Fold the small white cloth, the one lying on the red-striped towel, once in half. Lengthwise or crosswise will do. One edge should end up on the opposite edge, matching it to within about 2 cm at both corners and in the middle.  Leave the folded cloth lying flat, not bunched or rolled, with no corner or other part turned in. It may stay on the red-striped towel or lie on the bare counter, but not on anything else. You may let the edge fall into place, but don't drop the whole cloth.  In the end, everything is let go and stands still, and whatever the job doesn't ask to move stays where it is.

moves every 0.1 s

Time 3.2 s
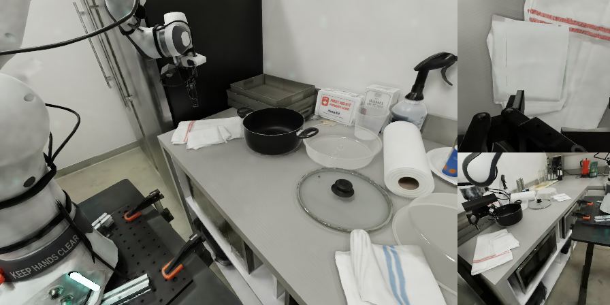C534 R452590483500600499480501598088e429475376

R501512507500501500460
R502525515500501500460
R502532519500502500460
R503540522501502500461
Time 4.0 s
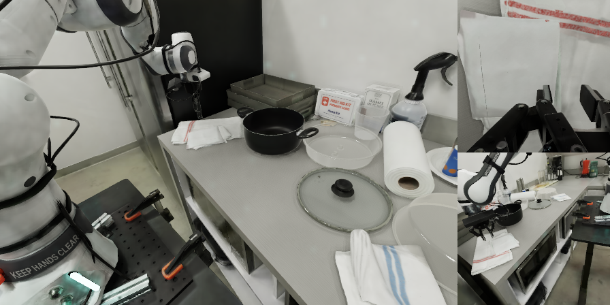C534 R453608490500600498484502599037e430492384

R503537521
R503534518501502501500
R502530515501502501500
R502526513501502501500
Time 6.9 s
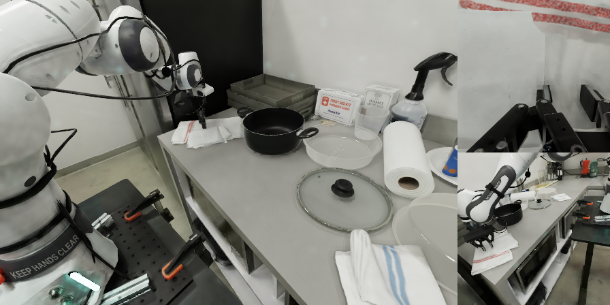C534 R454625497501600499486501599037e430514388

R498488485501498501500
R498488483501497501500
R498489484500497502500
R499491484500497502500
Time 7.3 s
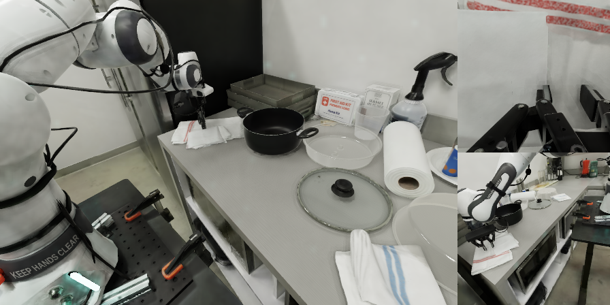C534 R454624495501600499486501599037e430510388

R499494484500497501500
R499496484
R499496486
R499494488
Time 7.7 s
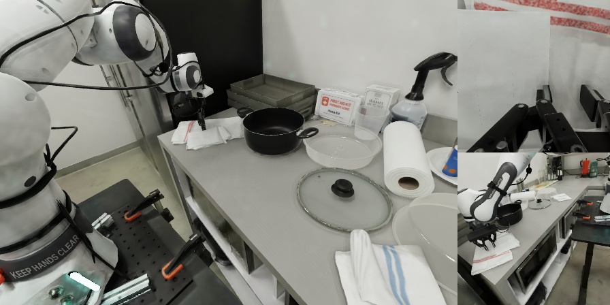C534 R454625493501600499486501599037e430508388

R499493489
R500494490
R500494490
R499495490
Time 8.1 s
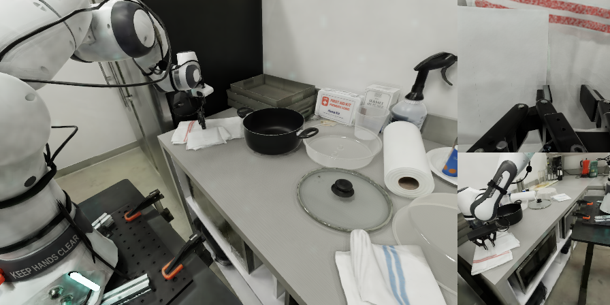C534 R454623494502600501484499599037e430506387

R498499488
R497504487
R497508488
R498508492
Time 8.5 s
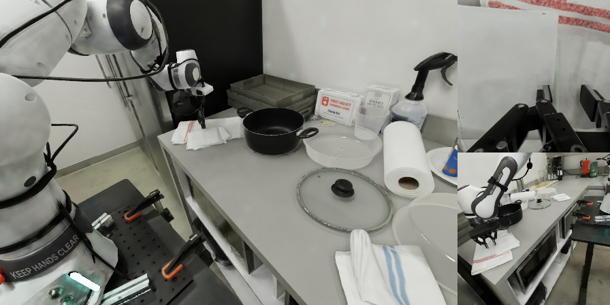C534 R454622491502600500483500599037e431503387

R498506497
R498502501
R498500503
R498499504
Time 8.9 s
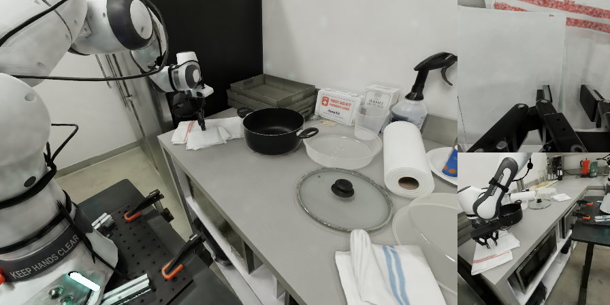C534 R454624490501600499483501599037e431503387

R498499504
R499499503
R500500503
R500500503
R500500502
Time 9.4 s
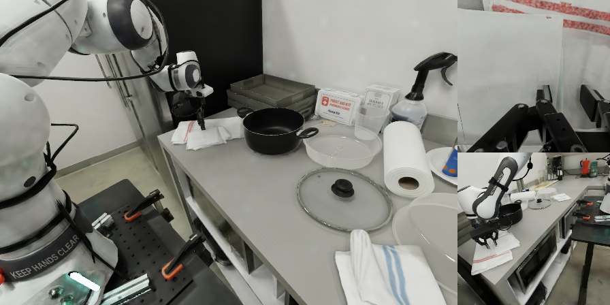C534 R454623490500600499484501599037e431502387

R500501502
hold
R500502501
R500502500
R500502500
R500503497
R499503494
R499503492
R499502492
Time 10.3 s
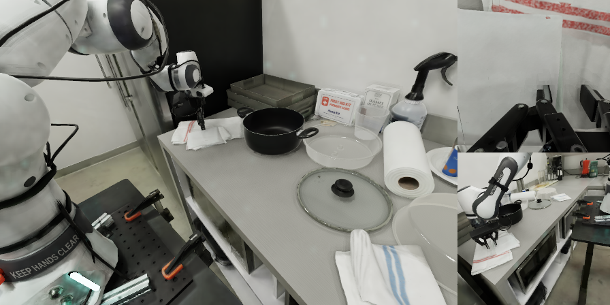C534 R453623490500600499484501599037e431503387

R499501493
R499500494
R499499495
R499499495
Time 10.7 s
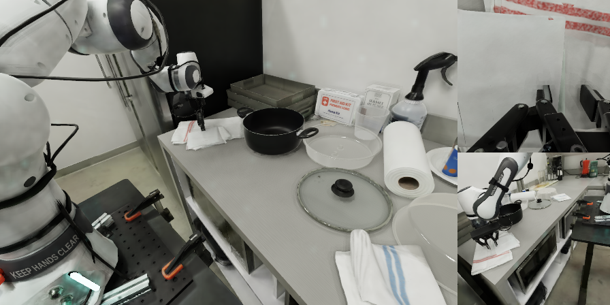C534 R453624490500600499484501599037e431502387

R499499495
R499497496
R500497496
R500497497
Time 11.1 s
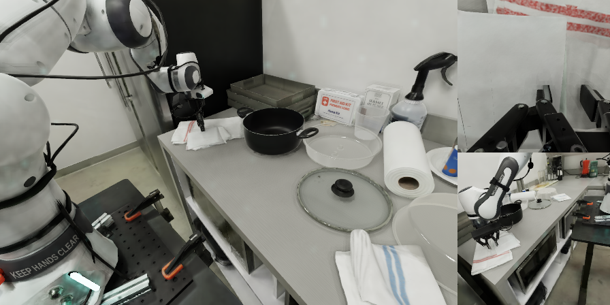C534 R453624489500600499483501599037e431501386

R500498499
hold
hold
R501500501500501500464
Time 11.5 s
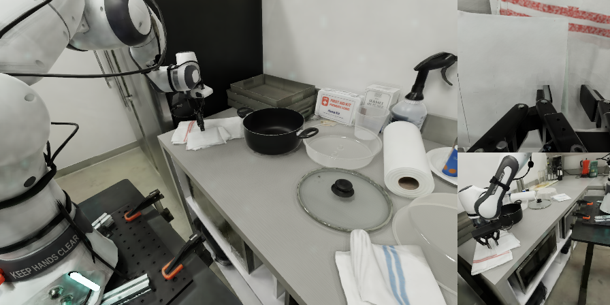C534 R453623488500600499483501599037e431500386

R501501501500501500464
R501500501500501500466
R501501501500501500476
R500501501500501500485
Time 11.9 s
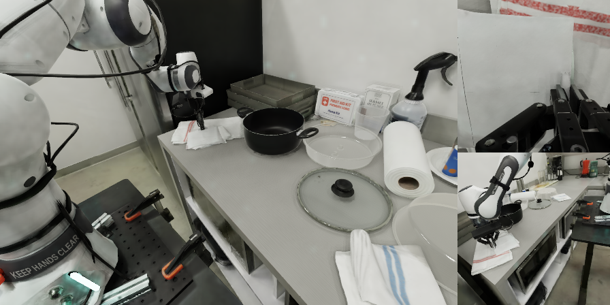C534 R453623488500600499484501599009e431500386

R500501501500501500491
R500500501500500500491
R500500501500500500491
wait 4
R499491508
R498482514
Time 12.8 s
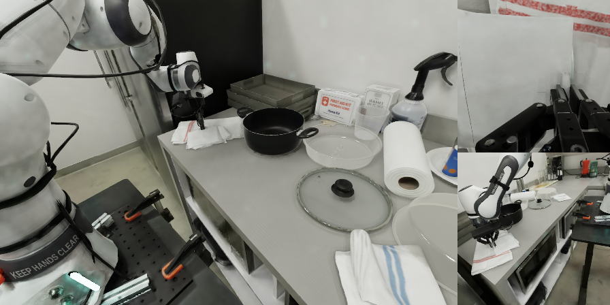C534 R453622489500600500484500599009e431500386

R497472521504500501491
R494465525507500502491
R494461520512500503491
R495459516515500503491
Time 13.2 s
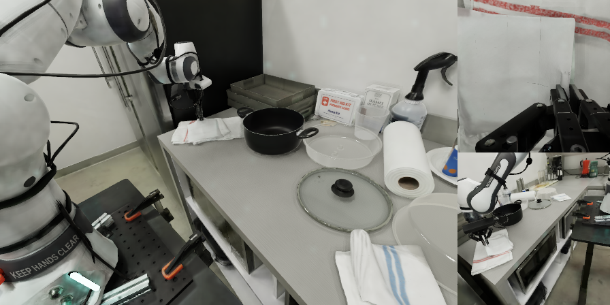C534 R453613498499600509485491598009e431497385

R498465499517499503491
R499472483518498504491
R498482477512498503491
R497489476505498502491
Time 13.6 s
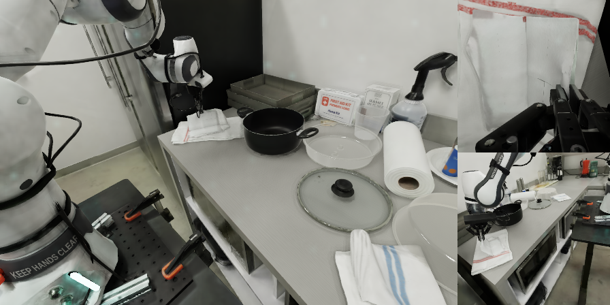C534 R454606499497596526487474596009e434488381

R494493481
R493494488
R493496492
R495497494
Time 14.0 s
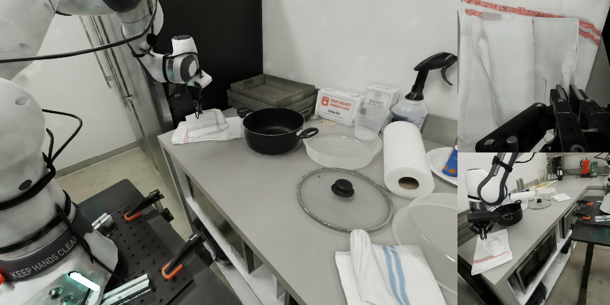C534 R453605496496596526486473595009e434484380

R497497496
R499498497
R500498499
hold
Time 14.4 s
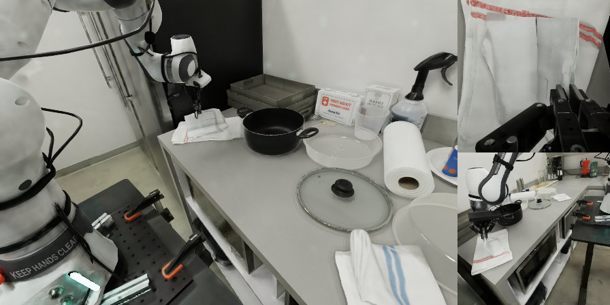C534 R452604495496596526485473595009e434483379

hold
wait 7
R502500489506500501491
R505499477512500502491
R506504464516500503491
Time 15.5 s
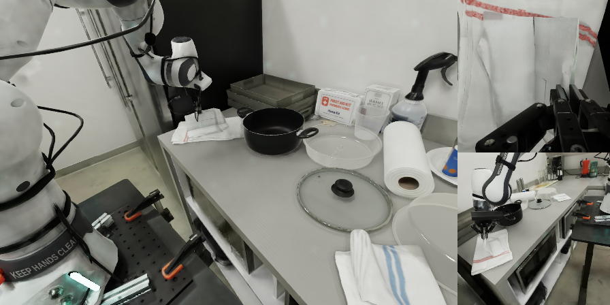C534 R453604494494594535486465592009e437481377

R507506455517500503491
R505509454517499503491
R503512456517499502491
R502516461518499503491
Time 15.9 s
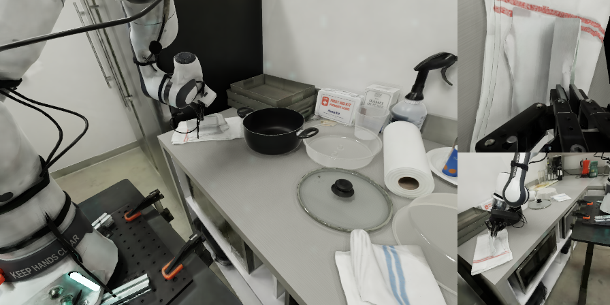C534 R455607483492586550487449585009e449479371

R501519468518500503491
R499518480514499503491
R499518485509499502491
R499515490505499501491
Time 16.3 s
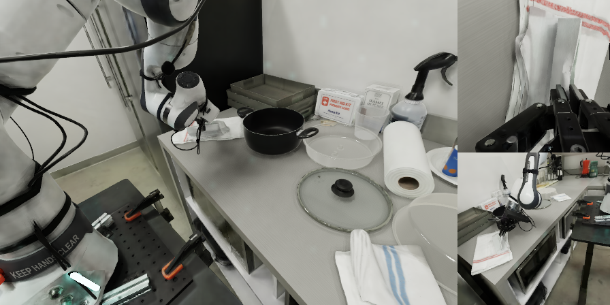C534 R457613473490578562488437577009e464486364

R498513493
R497510494
R497510495
R498510495
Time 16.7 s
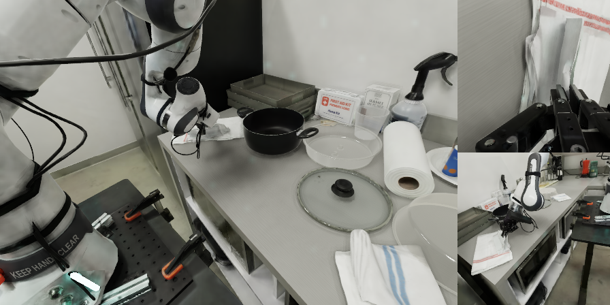C534 R457615471491577563488437576009e466488363

R499511495
R500511494
R500512494
R500510496
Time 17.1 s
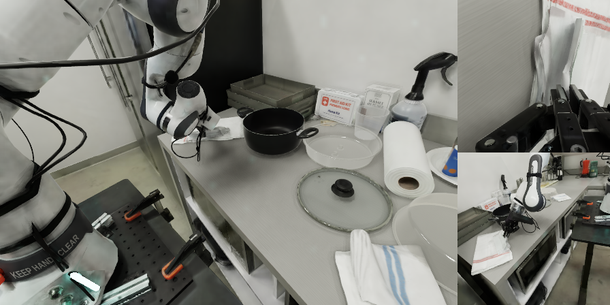C534 R457617468491577563488437576009e468490362

R499508498
R499506500
R499505501
R499504502
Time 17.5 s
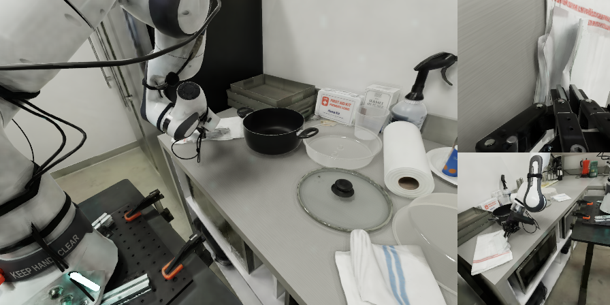C534 R457617468490577563488436576009e468490362

R499504502
R500504501
R500504502
R501503502
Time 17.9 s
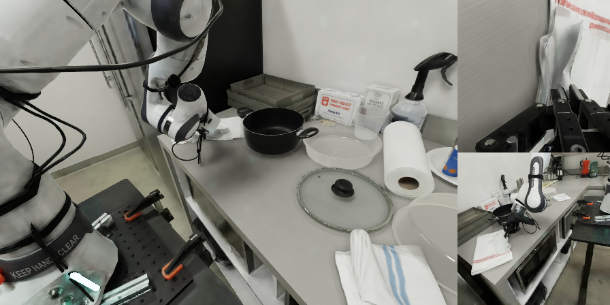C534 R456618467490577563487436576009e469491362

R501501503
R502500503
R502500503
R501500502
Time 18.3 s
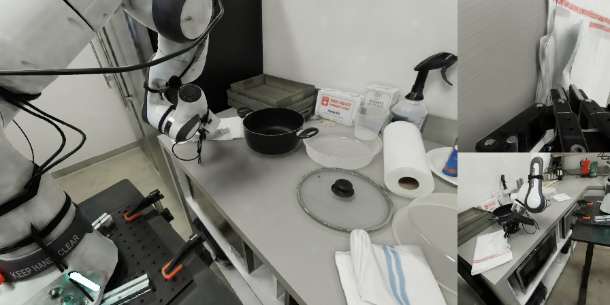C534 R456618468490576564488435575009e469492362

hold
hold
hold
hold
R499501500499500500522
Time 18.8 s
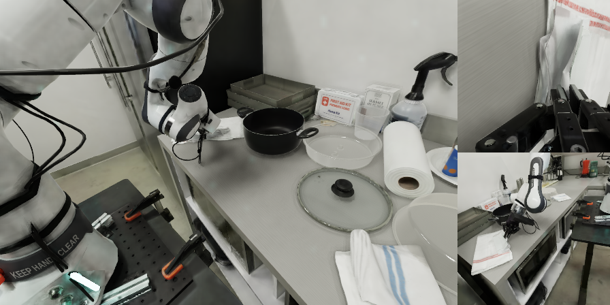C534 R457618468490576564488435575009e469492362

R499500500499500500521
R499500500499500500521
R500500500499500500512
hold
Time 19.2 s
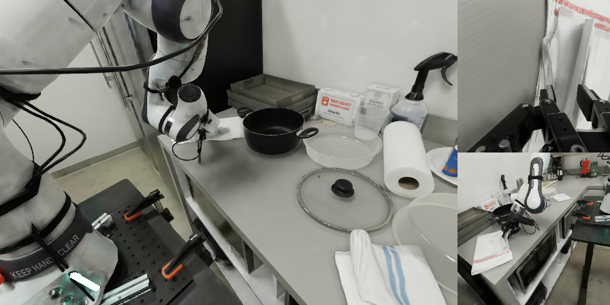C534 R456619468490576564488436575030e469492363

hold
hold
hold
hold
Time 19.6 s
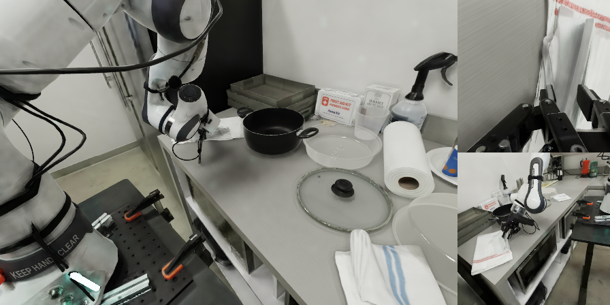C534 R456619468490577563488436576030e469492363

hold
hold
R500499499
R502487491492500499500
R503476484484500497500
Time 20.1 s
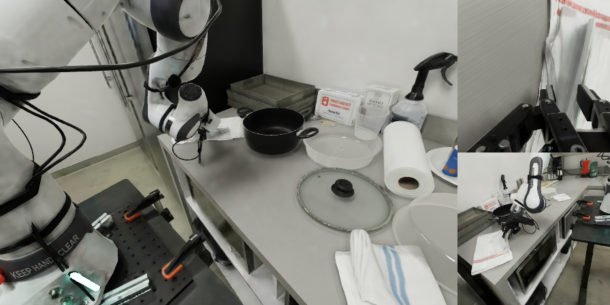C534 R457619468489579560488439578030e466489363

R503455484478500496500
R500435485475500494500
R496421490474500494500
R495417493474501494500
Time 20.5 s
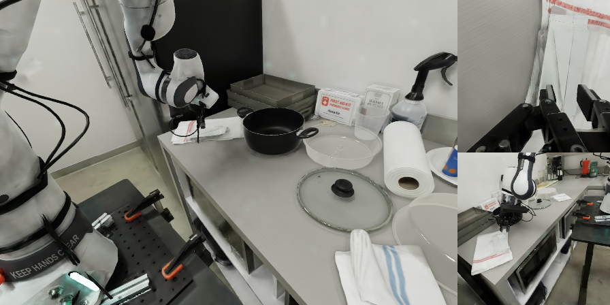C534 R458603467493592538485461591030e448469363

R496442493482501496500
R499471492490501498500
R502501489495500499500
R505519489497499500500
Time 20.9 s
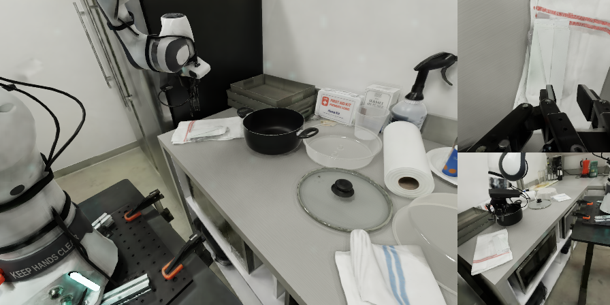C534 R457587467496596529486471595030e434458359

R503521491
R500519493
R499514496
R500508499
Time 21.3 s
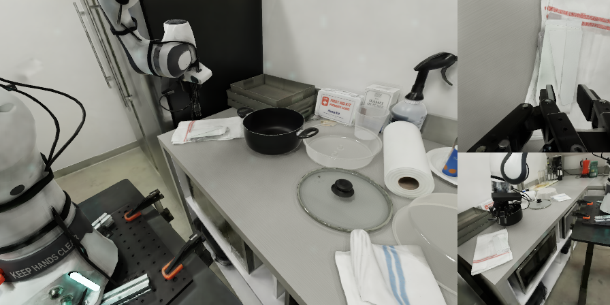C534 R457592464495596526486474596030e435459360

R501502501
R502499503
R502498502
R501498502
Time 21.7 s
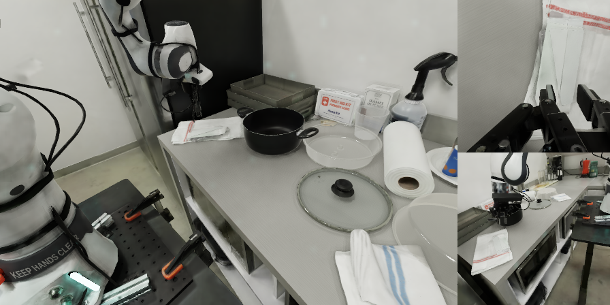C534 R457593465496596527485473595030e436459361

hold
hold
hold
hold
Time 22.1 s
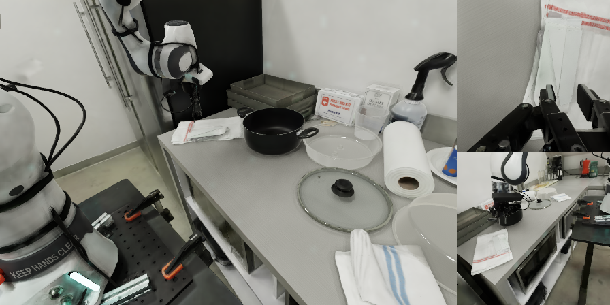C534 R457592465495596527485472595030e436459361

hold
hold
hold
hold
